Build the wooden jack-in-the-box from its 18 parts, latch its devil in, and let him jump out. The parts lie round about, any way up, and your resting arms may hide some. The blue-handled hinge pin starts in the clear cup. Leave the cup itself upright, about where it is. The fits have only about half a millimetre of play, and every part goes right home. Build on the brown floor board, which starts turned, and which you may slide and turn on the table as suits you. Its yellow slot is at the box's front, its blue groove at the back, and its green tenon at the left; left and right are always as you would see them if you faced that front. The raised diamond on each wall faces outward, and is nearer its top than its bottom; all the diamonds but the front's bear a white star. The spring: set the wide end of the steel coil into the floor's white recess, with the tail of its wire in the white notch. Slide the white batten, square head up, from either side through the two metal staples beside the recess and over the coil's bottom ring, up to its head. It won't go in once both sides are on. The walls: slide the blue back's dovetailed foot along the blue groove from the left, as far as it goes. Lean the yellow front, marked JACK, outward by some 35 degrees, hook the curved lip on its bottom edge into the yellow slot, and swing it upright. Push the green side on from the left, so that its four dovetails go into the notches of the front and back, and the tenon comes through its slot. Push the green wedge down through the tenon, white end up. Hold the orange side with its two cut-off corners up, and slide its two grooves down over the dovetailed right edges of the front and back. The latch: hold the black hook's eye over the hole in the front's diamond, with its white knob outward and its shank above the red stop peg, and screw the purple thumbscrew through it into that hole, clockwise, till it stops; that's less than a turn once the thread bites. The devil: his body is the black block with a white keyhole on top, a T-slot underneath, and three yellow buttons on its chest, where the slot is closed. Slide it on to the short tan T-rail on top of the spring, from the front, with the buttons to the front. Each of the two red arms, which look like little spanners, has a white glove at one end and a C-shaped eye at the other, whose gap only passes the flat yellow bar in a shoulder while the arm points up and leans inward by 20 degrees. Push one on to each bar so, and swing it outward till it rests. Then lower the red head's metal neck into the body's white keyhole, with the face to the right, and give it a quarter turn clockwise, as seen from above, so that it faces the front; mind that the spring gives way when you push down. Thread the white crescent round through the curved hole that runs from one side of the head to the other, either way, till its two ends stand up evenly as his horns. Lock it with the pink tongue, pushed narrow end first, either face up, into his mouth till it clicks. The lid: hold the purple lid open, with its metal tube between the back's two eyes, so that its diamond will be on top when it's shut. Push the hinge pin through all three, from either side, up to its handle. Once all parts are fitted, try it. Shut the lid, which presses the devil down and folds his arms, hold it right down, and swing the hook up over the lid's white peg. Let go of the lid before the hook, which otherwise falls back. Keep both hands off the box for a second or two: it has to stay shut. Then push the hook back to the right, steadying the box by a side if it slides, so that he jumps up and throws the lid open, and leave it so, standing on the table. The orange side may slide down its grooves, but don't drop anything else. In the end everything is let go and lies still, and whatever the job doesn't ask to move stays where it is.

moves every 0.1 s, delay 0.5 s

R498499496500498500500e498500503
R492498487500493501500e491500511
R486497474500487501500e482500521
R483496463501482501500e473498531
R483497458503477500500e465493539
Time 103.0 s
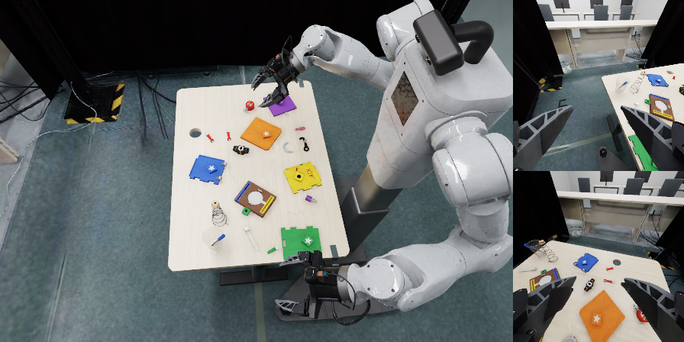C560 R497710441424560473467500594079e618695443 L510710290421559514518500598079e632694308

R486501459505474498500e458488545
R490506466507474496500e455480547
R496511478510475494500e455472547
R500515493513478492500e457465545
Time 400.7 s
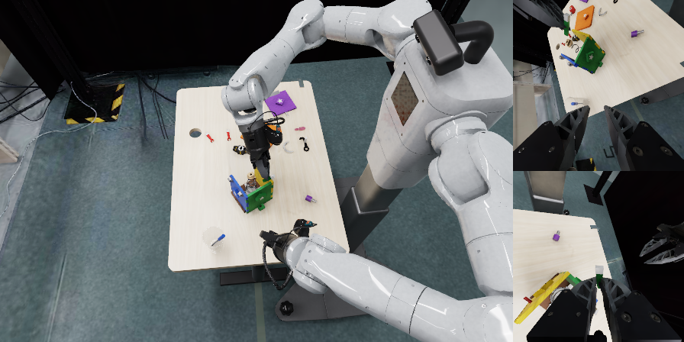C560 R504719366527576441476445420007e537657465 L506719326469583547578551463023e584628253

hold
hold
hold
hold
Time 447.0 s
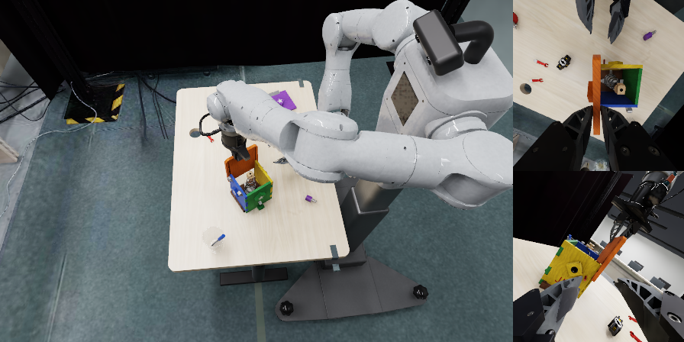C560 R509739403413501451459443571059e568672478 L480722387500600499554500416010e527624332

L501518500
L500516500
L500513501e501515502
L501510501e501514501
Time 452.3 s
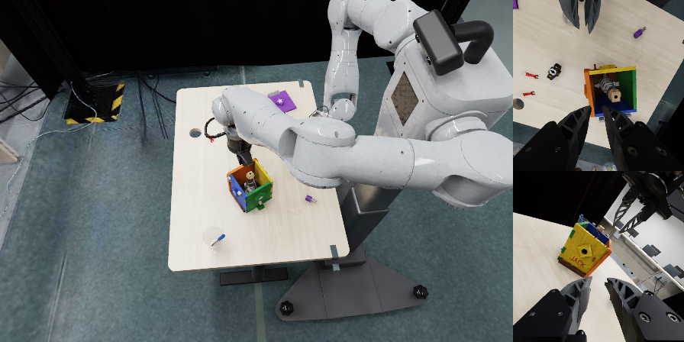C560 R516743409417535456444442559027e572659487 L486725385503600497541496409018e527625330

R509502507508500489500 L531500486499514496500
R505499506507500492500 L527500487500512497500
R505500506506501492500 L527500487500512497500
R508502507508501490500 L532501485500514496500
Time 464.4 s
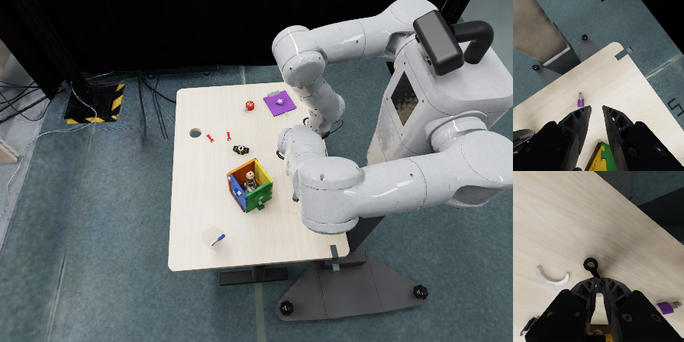C560 R539765412479597486557500418009e522633403 L539742362522597486449499414018e528627310

hold
hold
R500500499500499500514
R500500500500500501514
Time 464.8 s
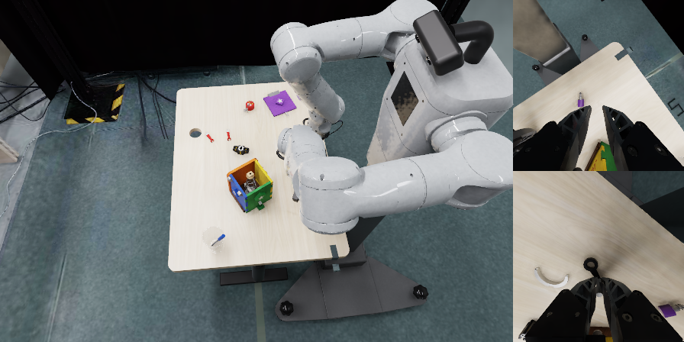C560 R539766412479597486557500418009e521634406 L539742362522597486449499414018e528627310

R500500500500500501511
hold
hold
hold
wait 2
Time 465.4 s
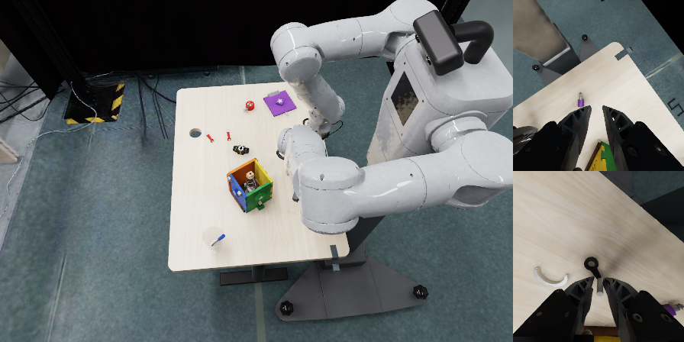C560 R538766412479597486557500418020e521634406 L539742362522597486449499414018e528627310

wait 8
R501496501 L500500500500500500511
R502492501 L500500500500500500511
R502488501 L500500500500500500507
R501488501e498487509
R500490501e497488512
R500492500
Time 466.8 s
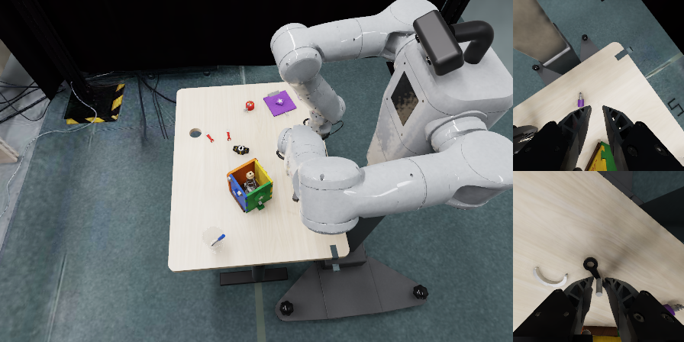C560 R539766412479597486557500418021e521634406 L539742362522597486449499414020e528627310

R501493499
R501494499
R500495499
R500495499e498494510
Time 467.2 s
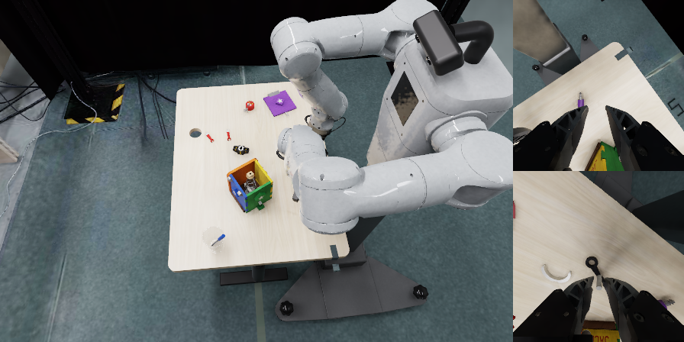C560 R540762413479597486557501418021e520630407 L539742362522597486449499414028e528627310

R501495499e498493512
R501496499
R500498498
hold
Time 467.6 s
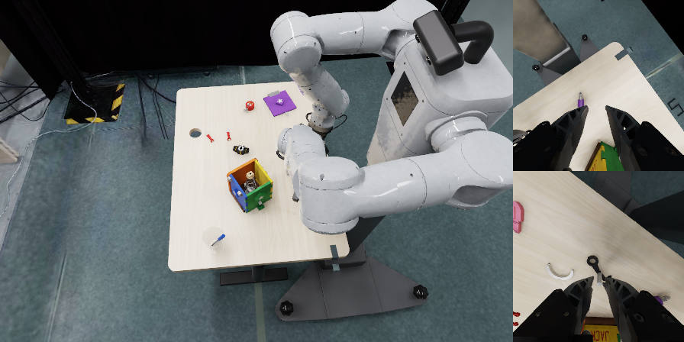C560 R540760413479597486557501418021e520628409 L539742362522597486449499414028e528627310

hold
hold
L502505502501501502500e500506499
L506517506503502507500e500519497
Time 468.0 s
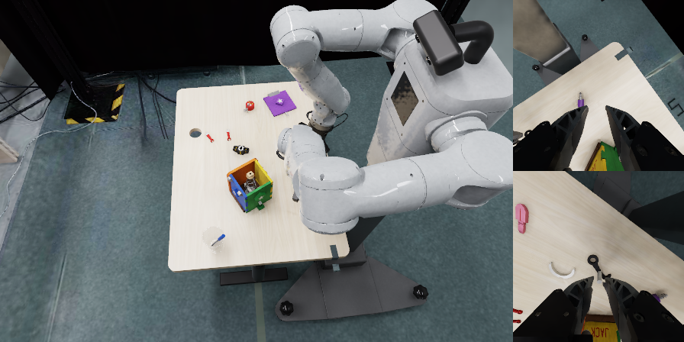C560 R541758414479597486557501418021e520626411 L539742362522597486449499414028e528627310

L515527514505501511500e501533495
L524528522508500512500e503541495
L526521526510500510500e505539495
L522511519508499505500e504527496
L512504509504499502500e502512498
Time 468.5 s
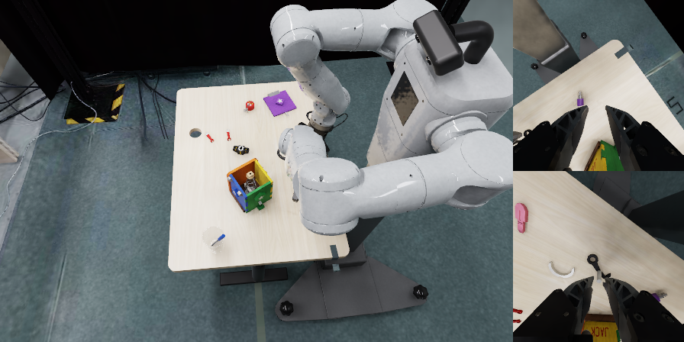C560 R541758413479597486557500418021e520626411 L539743362518598487449498414028e528629309

L504501502
hold
hold
hold
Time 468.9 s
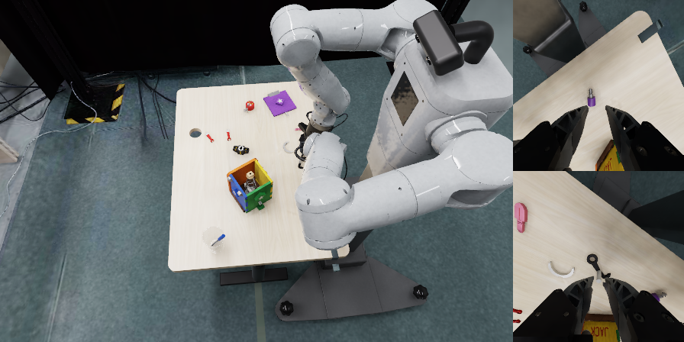C560 R541758413479597486557500418021e520626411 L545753370501600498449499414028e529642307

hold
hold
hold
hold
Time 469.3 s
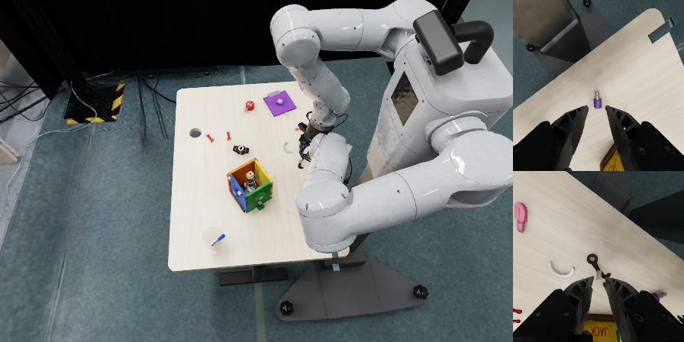C560 R541758413479597486557500418021e520626411 L547753372500600500449500414028e529645307

hold
L499507500500499500500
L499513500500498499500
L500518501500498499500
L500518501500498500500
L501517500499498500500
L500512500
L500509501
L499508501
L500507501
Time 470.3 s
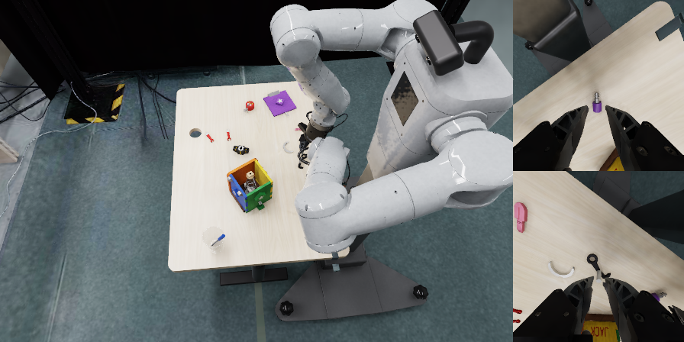C560 R541758413479597486557500418021e520626411 L547759372500600500451500413028e530648308

L500506501
L500505501
L500505500
L500505501
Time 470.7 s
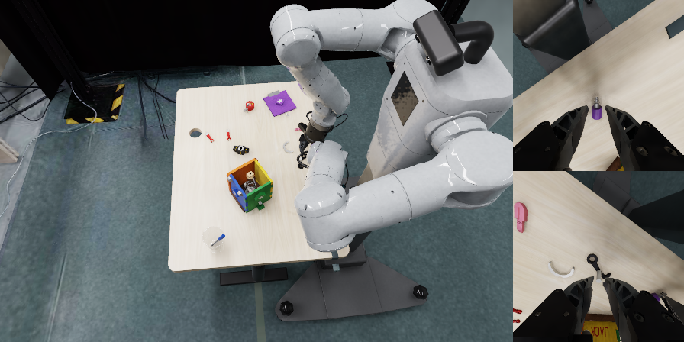C560 R541758413479597486557500418021e520626411 L547763372500600500453500412028e530651309

L500505501
L499503501
L499502500500499500472
L500501501501499500472
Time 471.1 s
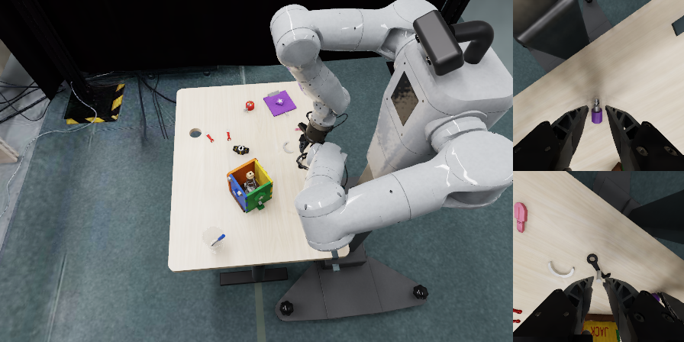C560 R541758413479597486557500418021e520626411 L547766372500600500453500412028e531653310

L500500501501500500485
L500500500500500500491
L500500500500500500491
L500500500500500500491
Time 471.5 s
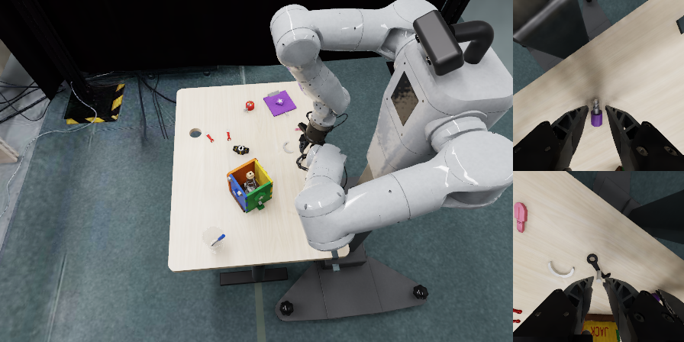C560 R541758413479597486557500418021e520626411 L547767371500600499453500412022e531654310

hold
hold
hold
hold
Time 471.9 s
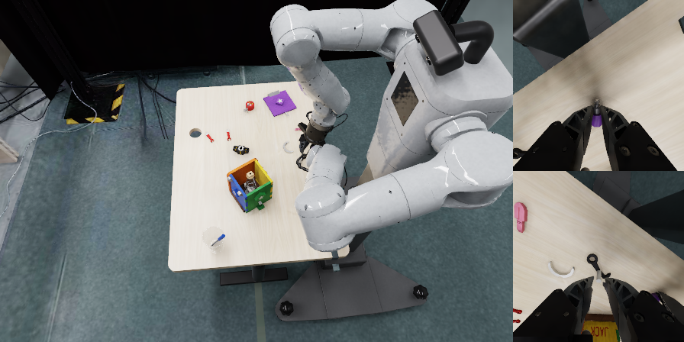C560 R541758413479597486557500418021e520626412 L547767372500600500453500412010e531654310

R499498500499502499514 L500495500
R497496499498505499514 L500491500
R493491498495510499508 L497483500501501500491
R492488496492513498500 L495476500502502501491
R489486496491515498500e501482545 L490474500504506503491
R488484496490517497500e504482548 L487476500506510504491
R488483494489517497500 L482478498507512505491
R487484495490517497500 L481481496508513506491
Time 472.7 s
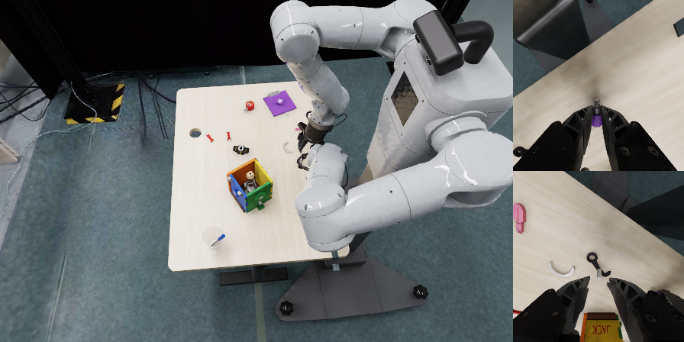C560 R540757413479597484553497415034e520624415 L547765371500600500453500412010e531652309

R488484495490517496500 L480482495508514507491
R487484495490516496500 L481482495508514507491
R487483495490516495500 L481481495508514508491
R487483495490516495500 L481482495507513509491
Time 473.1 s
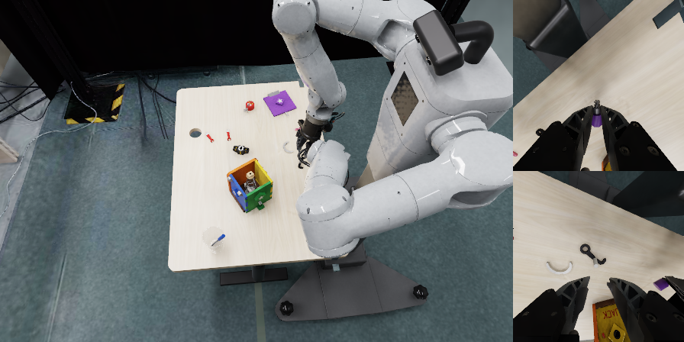C560 R536751411479595475533483407034e521618431 L543756372497600507443504418010e530644304

R487483494489516495500 L481482495506513509491
R488484495489516495500 L481482495507513509491
R487484496490516494500 L481482495507513510491
R487485497490516493500 L481482494506512510491
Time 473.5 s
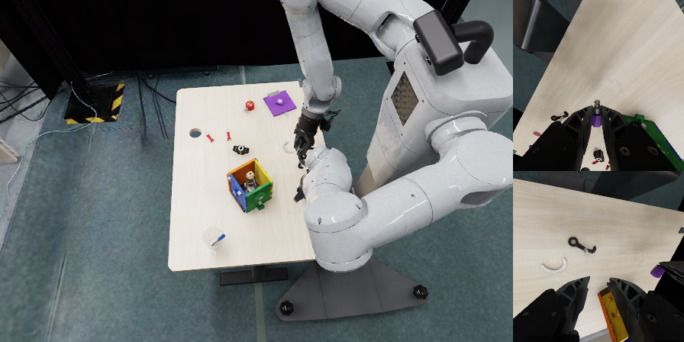C560 R532745408479592467510468406034e525612446 L536748371490597521427507432010e532635295

R486484496490515494500e521496527 L481482495506512511491
R487484497490515494500 L480482495506512512491
R487484496490515493500 L481483495505511511491
R487484496490514492500 L480482495505511512491
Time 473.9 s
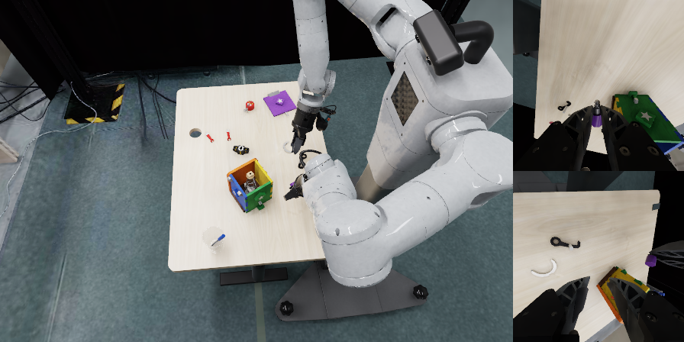C560 R528739406478588458485454412034e532608458 L528741370483592535414503449010e536627288

R486485495490514492500 L479482495505511513491
R485486494490514492500 L479483494505511513491
R484488489490513491500 L479483494505510513491
R481489484490513491500 L479483494504509514491
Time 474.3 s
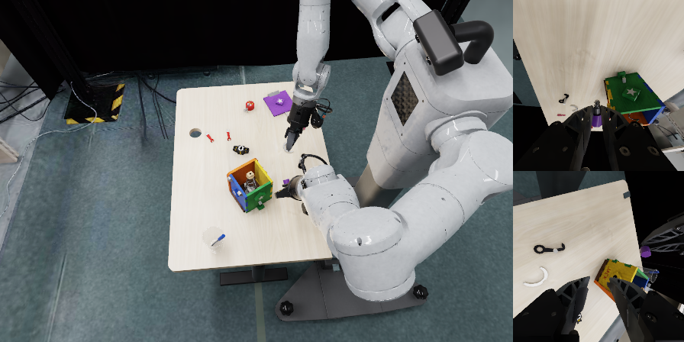C560 R523732404478584450462445425034e540606468 L521734369476585547406492466010e540621282

R479491479489513491500 L481484495504509513491
R480493477489512490500 L482485495504508512491
R480494477490512489500 L485489495502505509491
R480494476490512489500 L489492496501502506491
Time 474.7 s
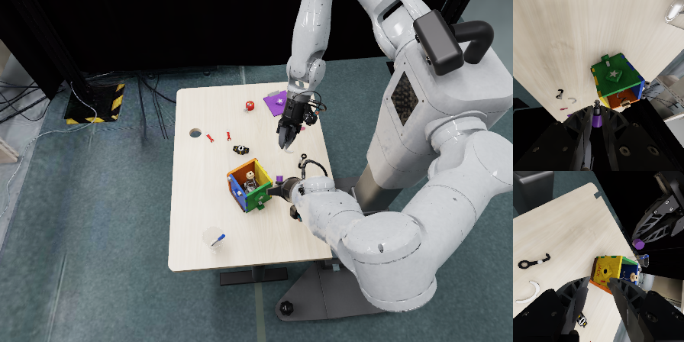C560 R518727401477578442441442444034e546606473 L514726368471576559404477482010e544617278

R487489475491510490500 L494495499501501503491
R493485475491509490500 L497498499
R498489484495505495500e500505502 L498499499
R504490489497502497500e504502505
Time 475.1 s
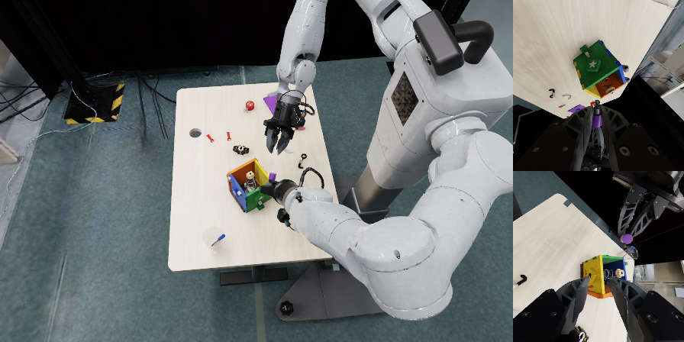C560 R510723393476572435424444466034e545610475 L507720366466566567408461492010e547615276

R509487490497502496500 L498499499
R508485489498502497500
R506487491498502498500
R506490492
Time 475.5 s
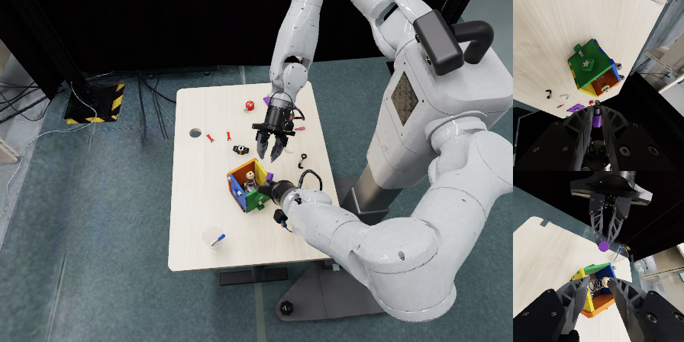C560 R504718384476567429414452485034e543613474 L506719366465564568409458493010e548615275

R504495496499501499500
R503495497
R503495497500501499500
R504496497500501499500
